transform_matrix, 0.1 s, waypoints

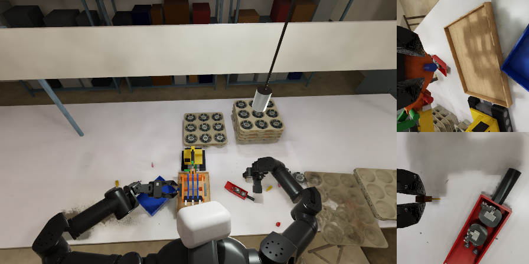R 537 -340 55, 30 6 -95, 8 99 9, 11. L 394 120 221, 24 -73 -64, 93 -3 37, 36. Camera -57 16 1258, 64 -3 -77, -5 -100 0
right matrix: -0.951 0.077 0.301 0.537 0.099 0.993 0.058 -0.340 -0.294 0.085 -0.952 0.055; gripper: 0.011
left matrix: 0.290 0.927 0.237 0.394 0.685 -0.029 -0.728 0.120 -0.668 0.373 -0.644 0.221; gripper: 0.036

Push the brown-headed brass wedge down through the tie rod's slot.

right matrix: -0.912 0.027 0.410 0.563 0.139 0.959 0.246 -0.288 -0.387 0.281 -0.878 0.051; gripper: 0.000
left matrix: 0.287 0.925 0.249 0.394 0.692 -0.021 -0.722 0.121 -0.662 0.379 -0.646 0.221
